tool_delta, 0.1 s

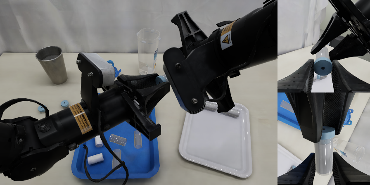R 76 235 268, -34 79 51, -45 -62 64, 22. L 34 237 241, 82 2 57, 57 -14 -81, 24. Camera 506, 0 73 68, 100 -1 0

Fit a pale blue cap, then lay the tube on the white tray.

R504500501500502500478 L499500500500500500516
